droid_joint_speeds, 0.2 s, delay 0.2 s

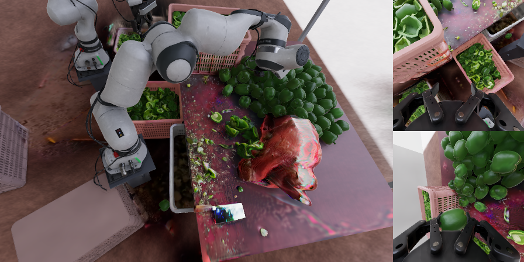R joints 6 32 -16 -82 57 109 -9, 748 -294 664, 20 68 -71, -27 -66 -70, 66. L joints 112 50 -139 -161 34 129 1, 321 190 619, 14 -21 -97, -82 -57 0, 89. Camera 68 -814 1302, 29 38 -88, 88 -46 9

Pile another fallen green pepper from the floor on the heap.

[0.09, 0.33, -0.07, 0.48, -0.15, 0.31, 0.15, 0.70, -0.06, 0.04, 0.06, 0.01, 0.07, -0.03, -0.05, 0.00]
